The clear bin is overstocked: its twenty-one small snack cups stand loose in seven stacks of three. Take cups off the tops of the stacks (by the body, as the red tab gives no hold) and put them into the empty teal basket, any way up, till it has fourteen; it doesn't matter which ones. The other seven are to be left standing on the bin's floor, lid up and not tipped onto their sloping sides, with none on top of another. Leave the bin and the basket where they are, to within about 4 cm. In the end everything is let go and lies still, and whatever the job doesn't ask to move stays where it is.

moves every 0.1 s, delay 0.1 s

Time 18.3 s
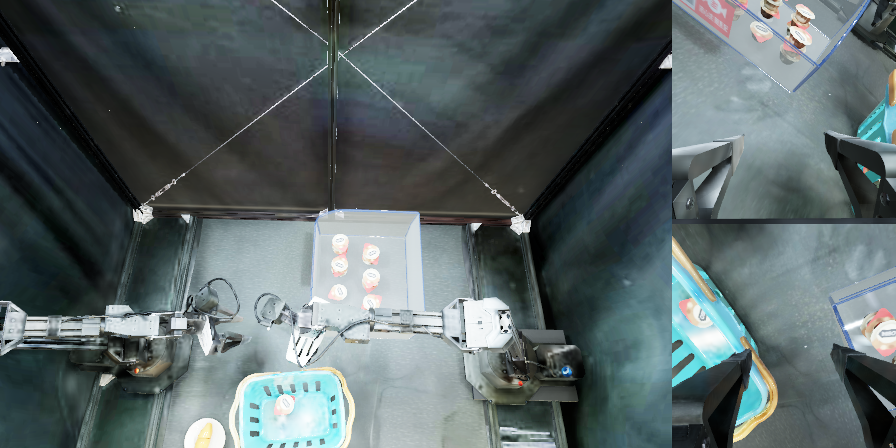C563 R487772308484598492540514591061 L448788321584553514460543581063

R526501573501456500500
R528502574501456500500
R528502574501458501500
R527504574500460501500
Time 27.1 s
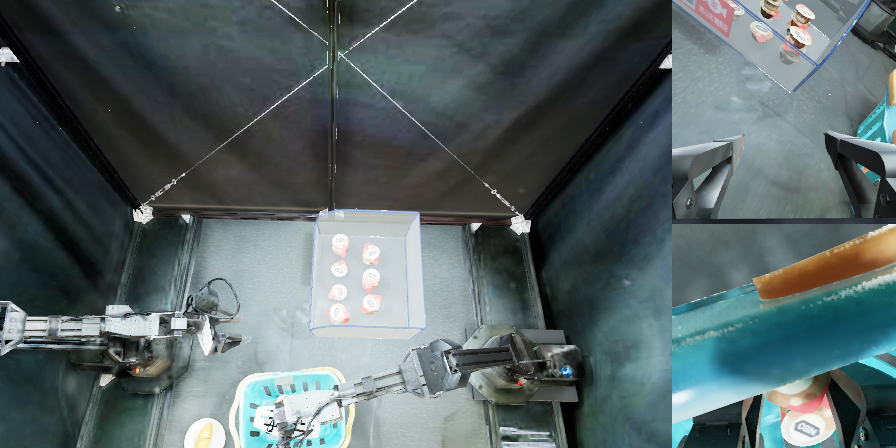C563 R474810264490599489402492518030 L448788321584553514460543581063

R500504503500499499512
R500503502
R500494502
R499483500
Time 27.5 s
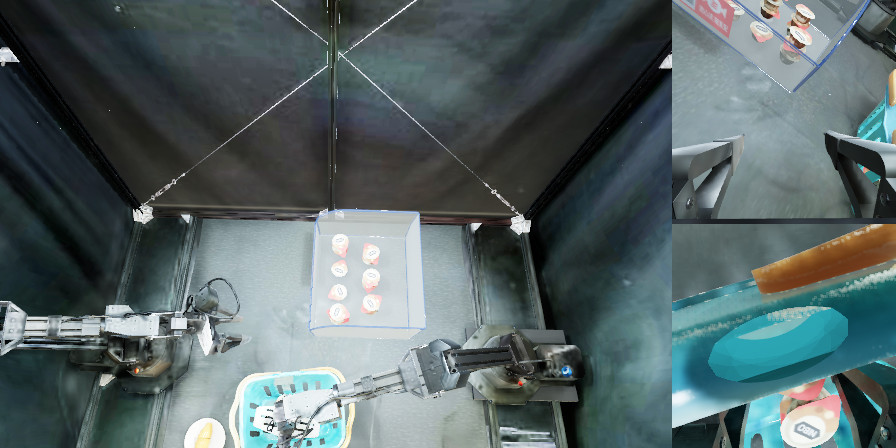C563 R474810265491599489402493517048 L448788321584553514460543581063

R502460498
R505440498
R508420497498502501514
R509409496497504502514
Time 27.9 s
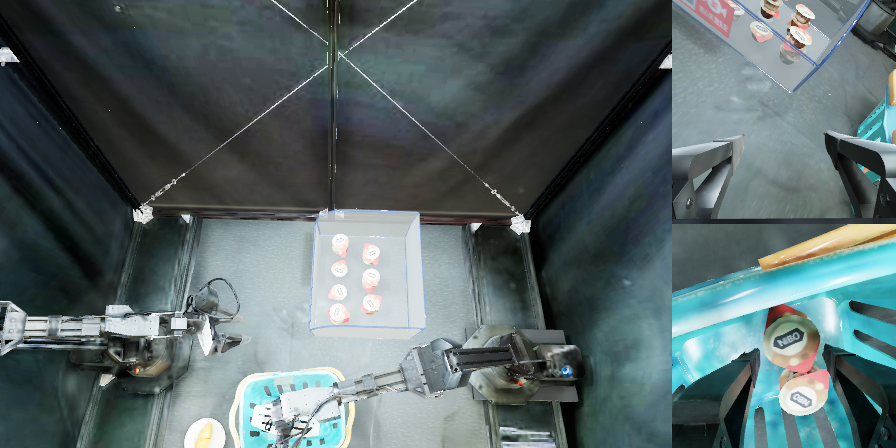C563 R475803265494599489401496516048 L448788321584553514460543581063

R513410502496506502508
R517415508496506501500
R523433530495508501500
R527451549494509500500
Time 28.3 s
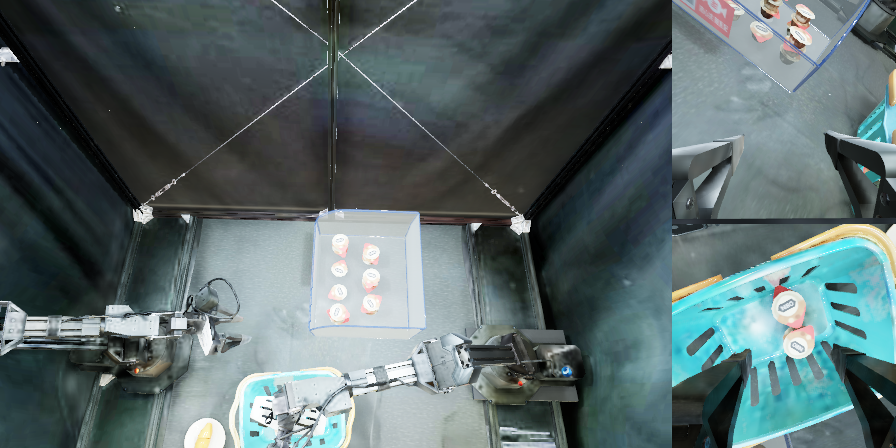C563 R479773266493599486403496523061 L448788321584553514460543581063

R529473567493511500500
R530490575493512499500
R530499576493513499500
R531502573493512499500
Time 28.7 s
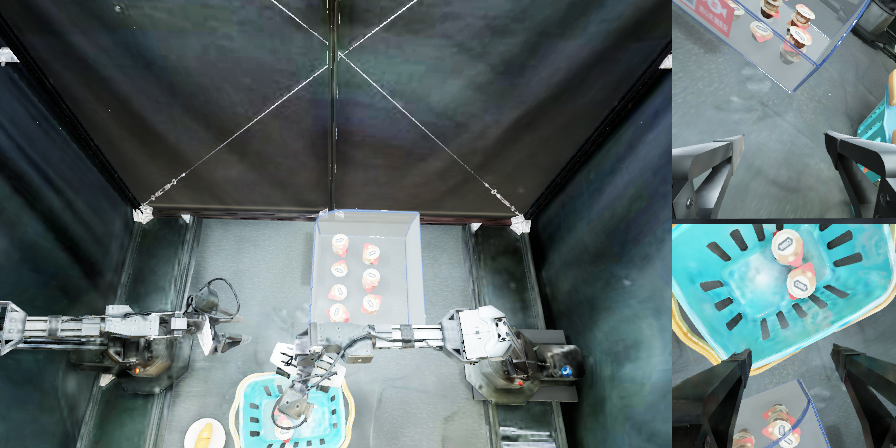C563 R488763289491597479407499536061 L448788321584553514460543581063

R530502572492512500500
R530502571492511500500
R530508569493511499500
R531513567493511499500
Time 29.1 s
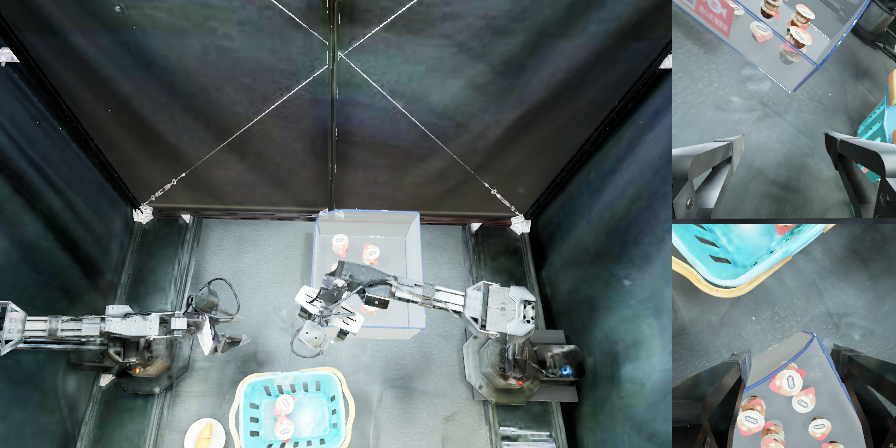C563 R498764316487595472413502549061 L448788321584553514460543581063

R526533550494509500500
R521550535494508500500
R511560515495506500500
R504563503496504499500
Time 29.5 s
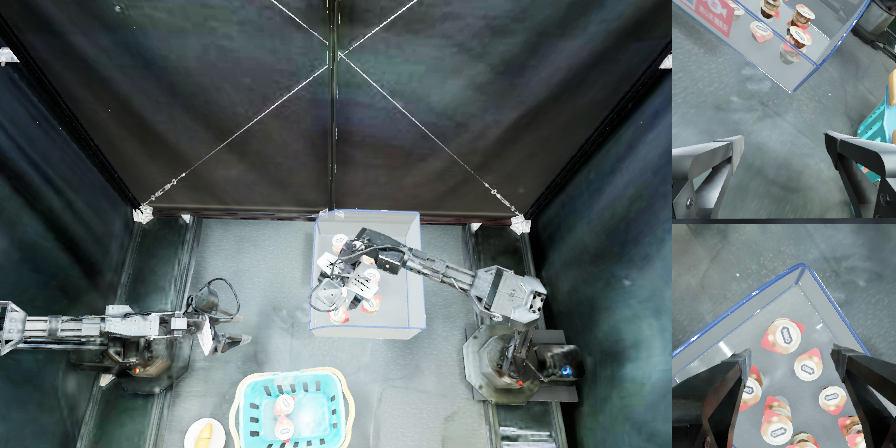C563 R506775335482593468419504559061 L448788321584553514460543581063

R500552497497502498500
R500540496498501498500
R501524495
R503516494498499498500
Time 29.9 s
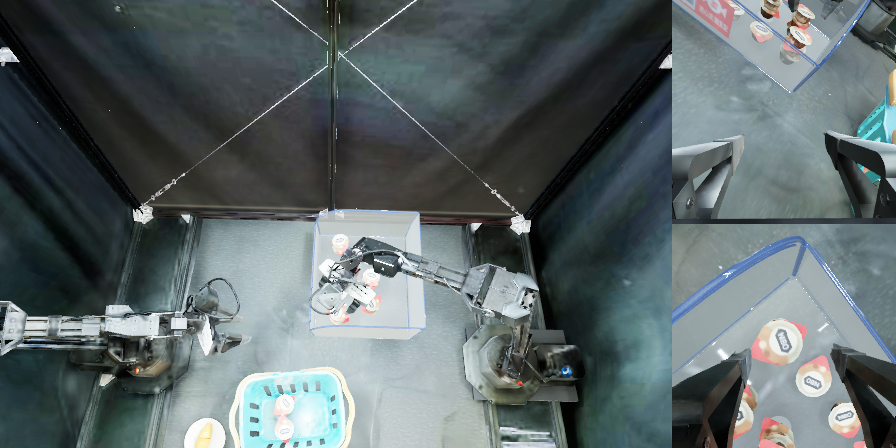C563 R505789336480592468421505561061 L448788321584553514460543581063

R504510494498499497500
R504509495498499497500
R504509495498499498500
R504507495
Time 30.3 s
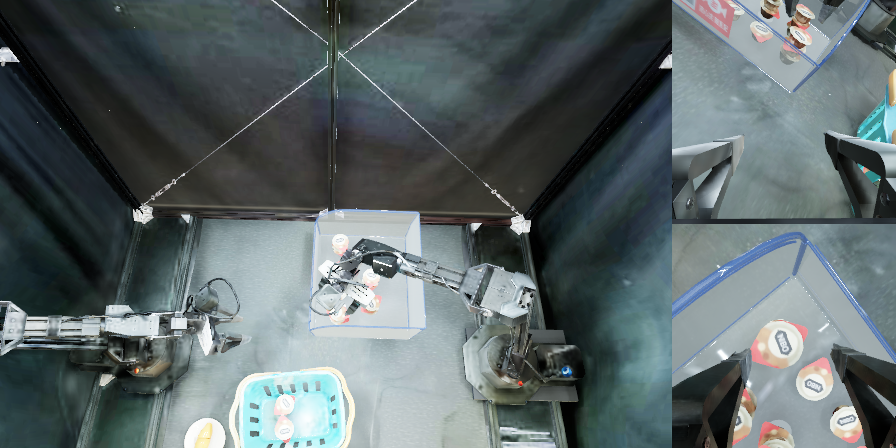C563 R505791336480592467421505561061 L448788321584553514460543581063

R503506495
R502504497
R501502498
R501501499
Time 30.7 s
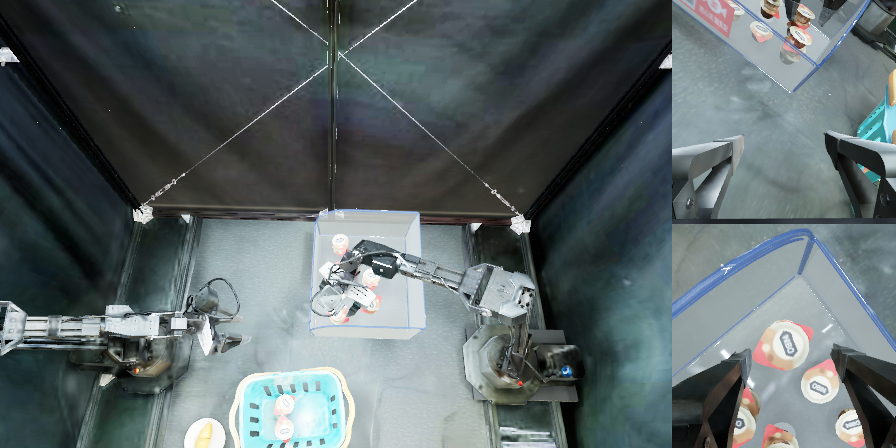C563 R506792335482592466421507561061 L448788321584553514460543581063

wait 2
R501508497
R503515494
R502527494501500500496
R501536494
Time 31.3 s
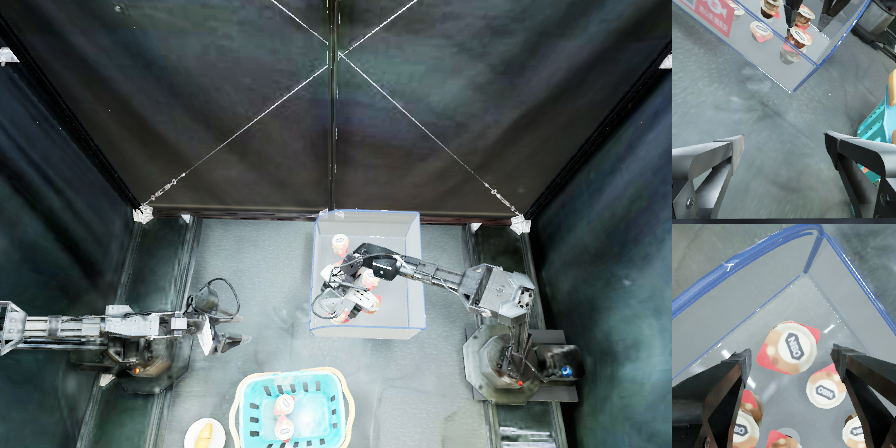C563 R507796334482592466421507561060 L448788321584553514460543581063

R498534497
R497527499
R497515501
R499506501
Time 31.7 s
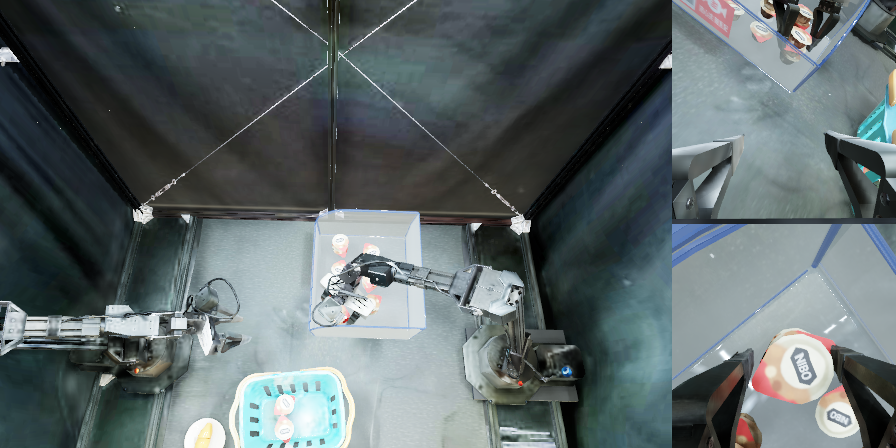C563 R507806333482592466421507561058 L448788321584553514460543581063

hold
hold
R500500500500501500494
R500500500500500500494
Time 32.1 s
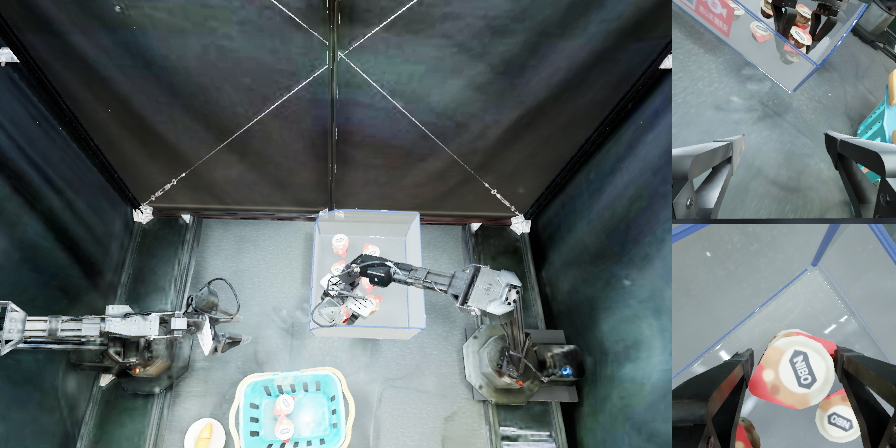C563 R506807333482592466421507561057 L448788321584553514460543581063

R499500500500500500488
R500500500500500500488
R499500500500500500488
R500500500500500500488
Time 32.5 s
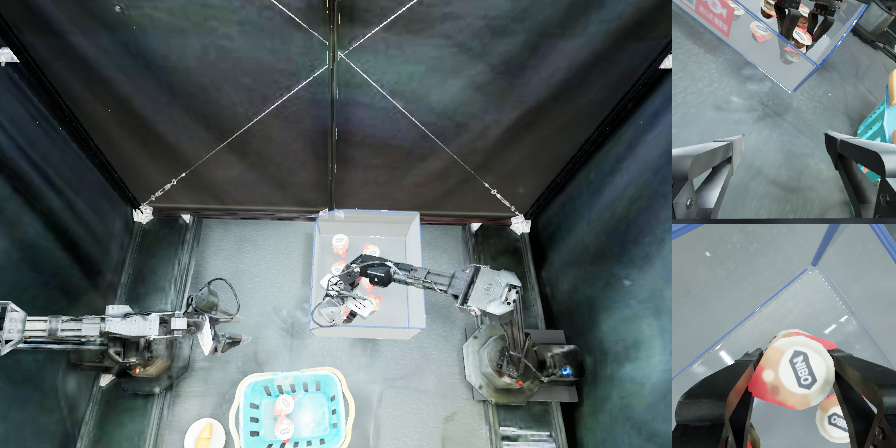C563 R506807333482592466421507561042 L448788321584553514460543581063

R498490501500500500488
R496481501500500500488
R494455502501499500488
R493433503501497501488
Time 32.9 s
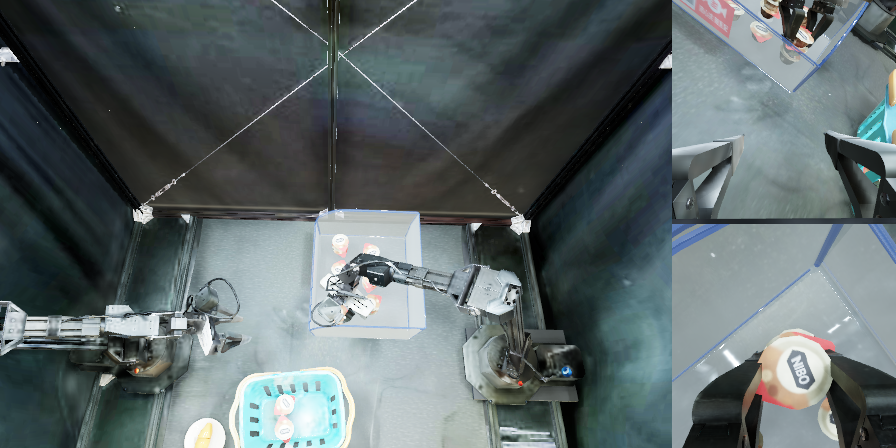C563 R507805333484592465421509561031 L448788321584553514460543581063

R493415502502492503494
R495410502503489503494
R496418490503487502494
R496427478503486502504
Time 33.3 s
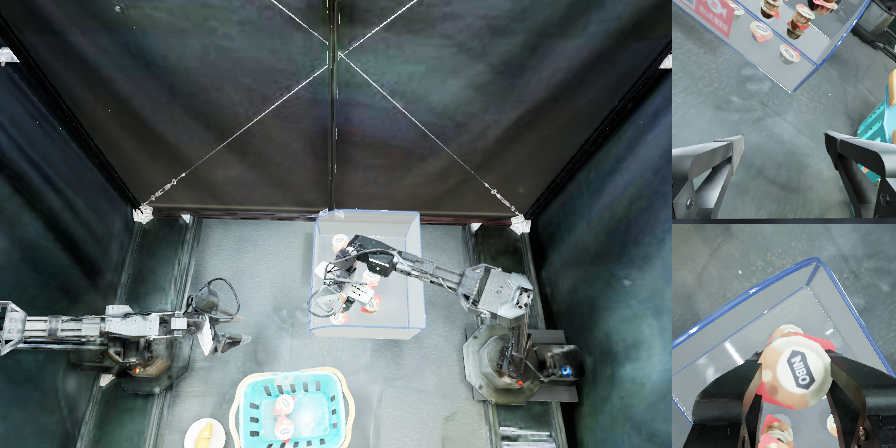C563 R505781333488592464415510552030 L448788321584553514460543581063

R491450454503483502500
R485468437504482502500
R481481425504480502500
R479488422503479501500
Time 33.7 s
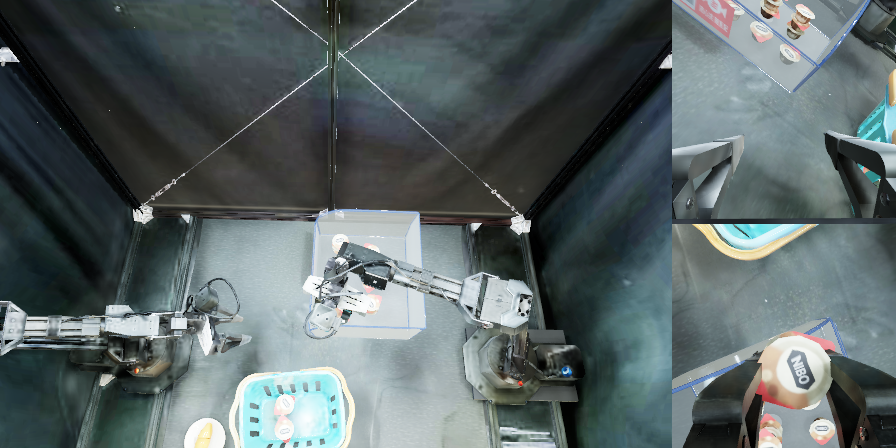C563 R502767316496593465406508534031 L448788321584553514460543581063

R479497423503480501500
R480502425503481501500
R481510427503482501500
R482515428502483501500
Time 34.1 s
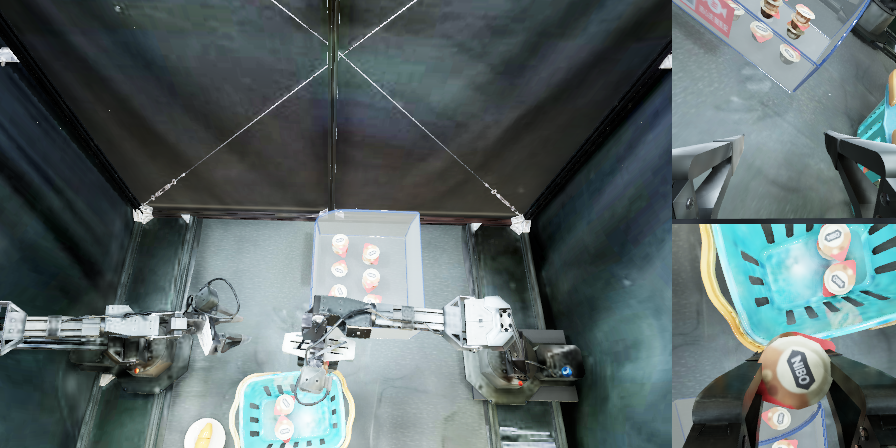C563 R495768288505594468401508509031 L448788321584553514460543581063

R482520435502486501500
R481521443501489502500
R485515460501494502500
R488509475501497502500
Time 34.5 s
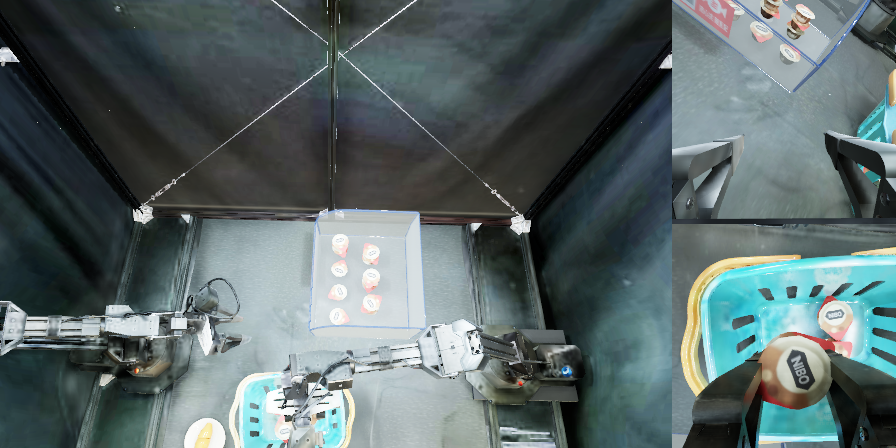C563 R490777265511595471401509491031 L448788321584553514460543581063

R492500488
R495495497
R496493500
R496492502
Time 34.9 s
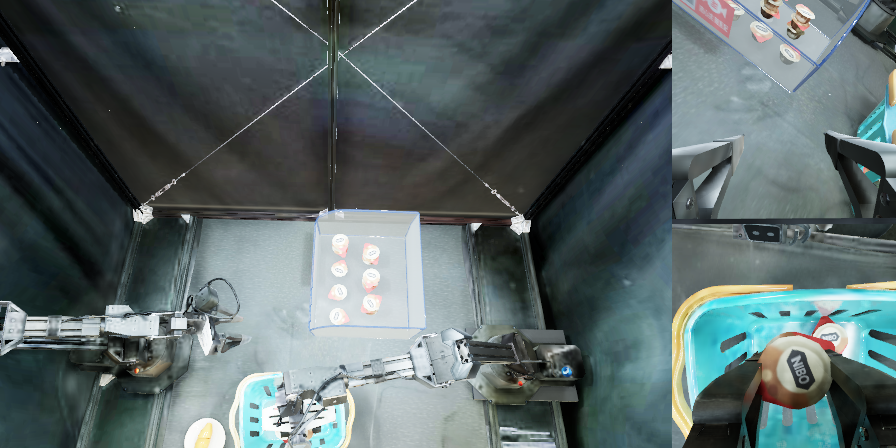C563 R488780260512595472401509489031 L448788321584553514460543581063

R496492502
R497493502
R497494502
R499495501
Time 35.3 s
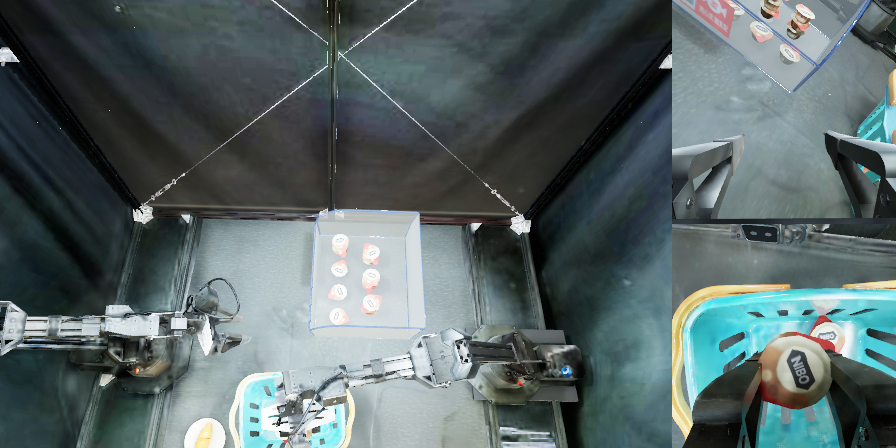C563 R487779261511595472401508489031 L448788321584553514460543581063

R499496500
R500496500
R500496500
R500496500
R500498500
R500498500
R500497500
R500497500
R500498500
hold
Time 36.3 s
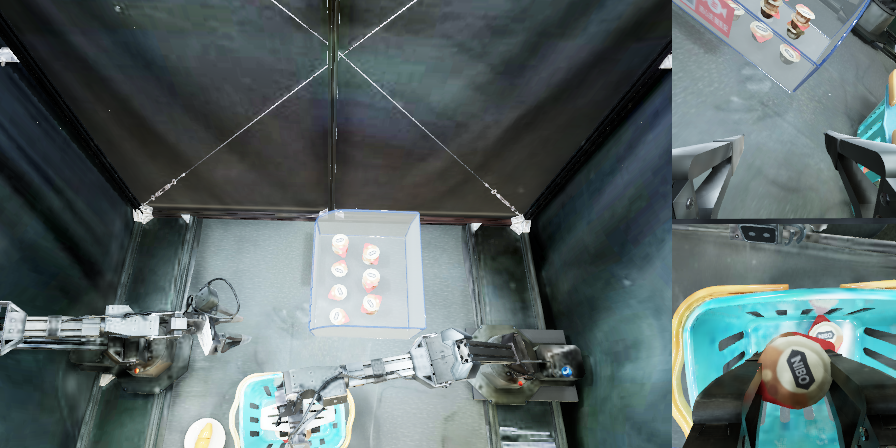C563 R487778261510595472401508489030 L448788321584553514460543581063

hold
hold
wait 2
R502508501
R503516503
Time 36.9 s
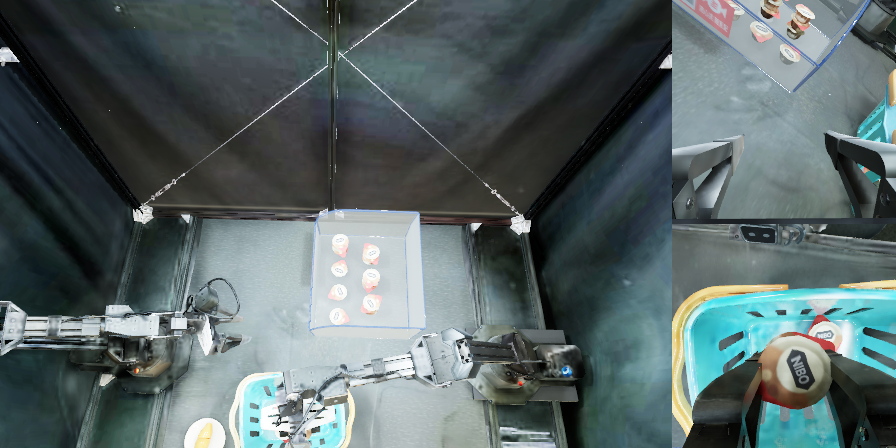C563 R487778261510595471401507490030 L448788321584553514460543581063

R503536505
R503552507
R503559508
R502559508
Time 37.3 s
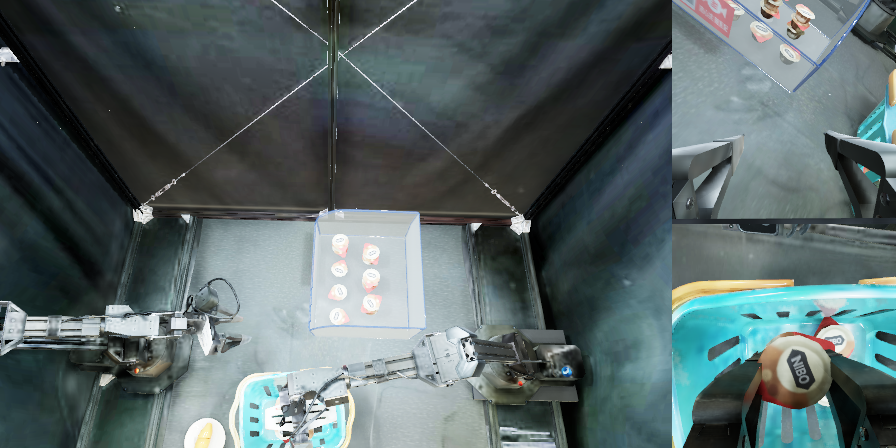C563 R488790261509595472401507489030 L448788321584553514460543581063

R500551507
R499548505
R500540504
R501532503
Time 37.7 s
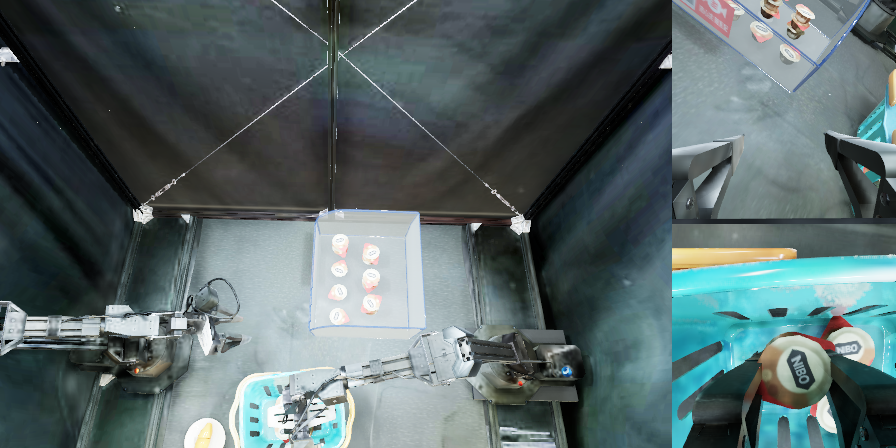C563 R487801263507596472401504490030 L448788321584553514460543581063

R503523503500500497500
R504518503
R504516503500500497519
R504514503500500497519
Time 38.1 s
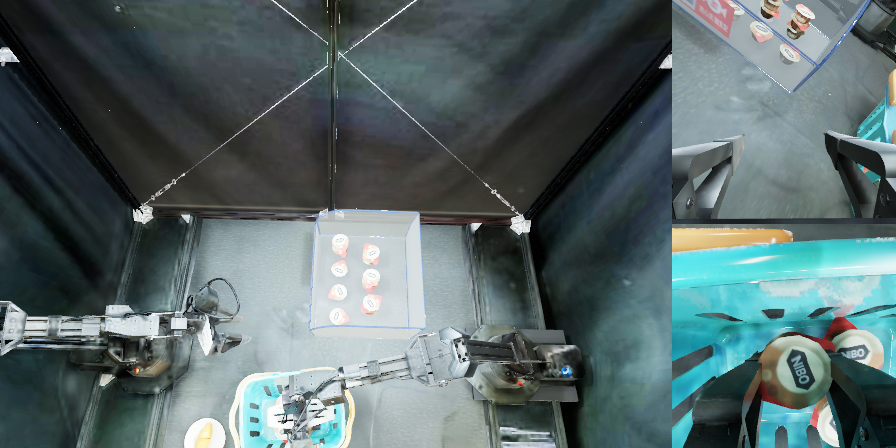C563 R486806263507596471401504490033 L448788321584553514460543581063

R505515503500500497512
R505514503500500497500
R502503501
R498489499
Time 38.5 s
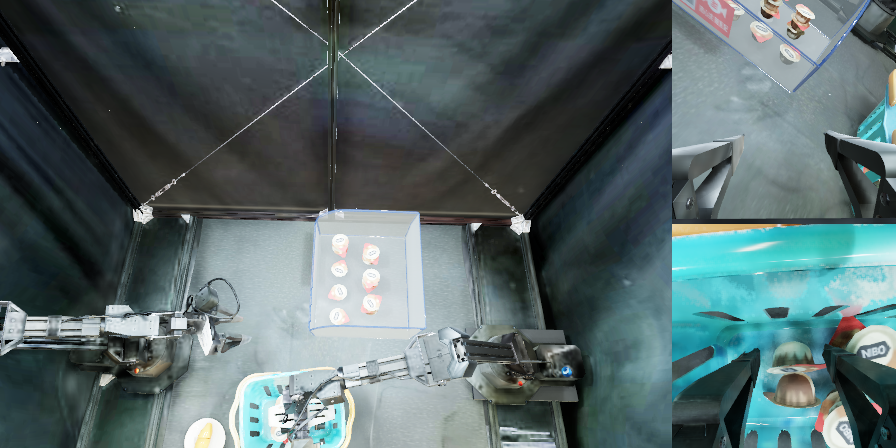C563 R487808263509595471401506490048 L448788321584553514460543581063

R496460496
R496439494
R498423496501500501514
R499413498501500502514
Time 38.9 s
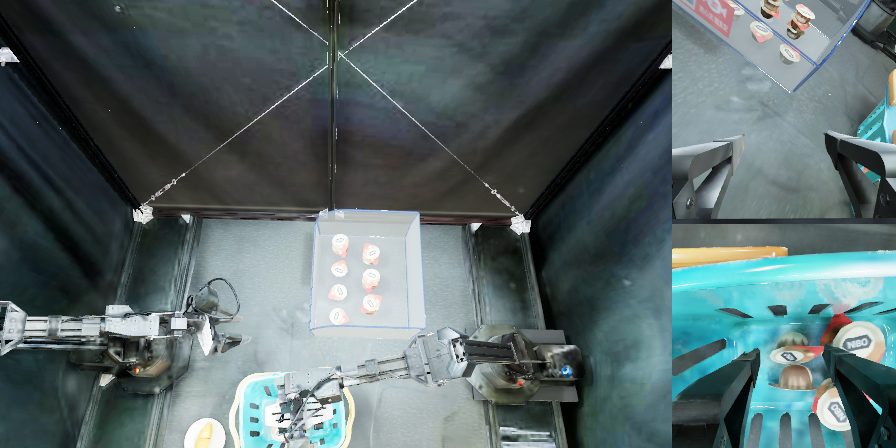C563 R487797263512595471401510490050 L448788321584553514460543581063

R505421517502500504508
R511436535504500504500
R512458558505502504500
R511475575506503503500
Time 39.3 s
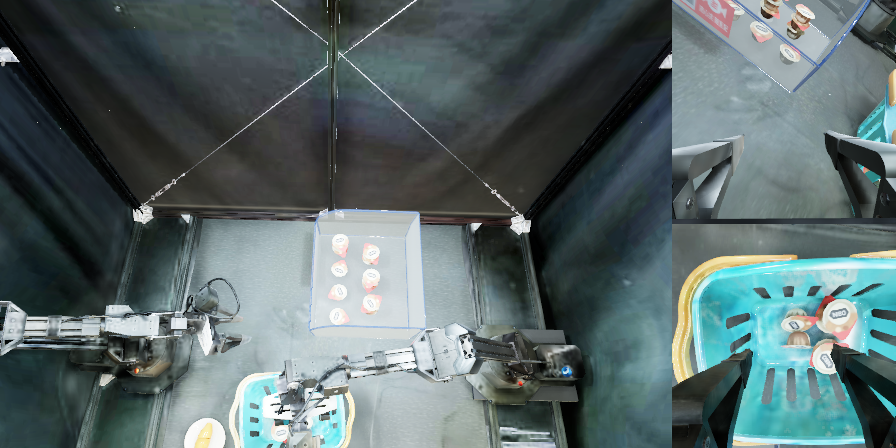C563 R489777267512596474401509490061 L448788321584553514460543581063

R512489582507503502500
R514496582508503502500
R515497580509503502500
R514497579510503502500
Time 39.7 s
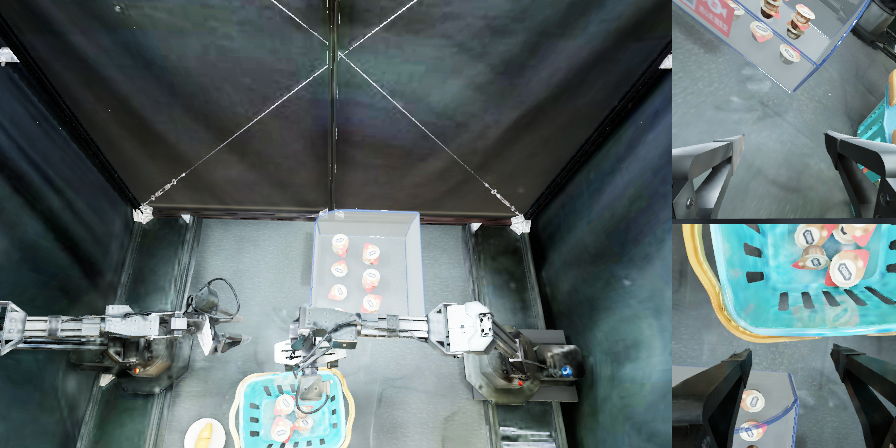C563 R493773298509598482401508494061 L448788321584553514460543581063

R514497578510503502500
R514498578510503501500
R514497580510503501500
R515498580510503501500
